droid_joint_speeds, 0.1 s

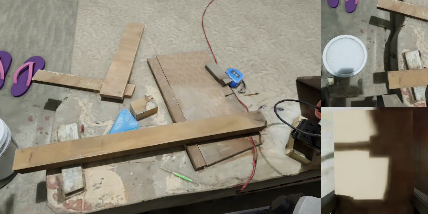R joints -50 86 36 -15 -5 -9, 211 -538 24, 34 -27 -90, -63 -77 -1, 59. L joints 13 76 98 -84 7 11, 270 351 316, 46 -1 -89, 0 -100 2, 98. Camera 54 -4 559, 50 -14 -85, -14 -99 8

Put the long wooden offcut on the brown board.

[0.04, -0.38, -0.10, -0.31, -0.04, -0.02, 0.81, 0.00, 0.00, 0.00, 0.00, 0.00, 0.00, 0.00]
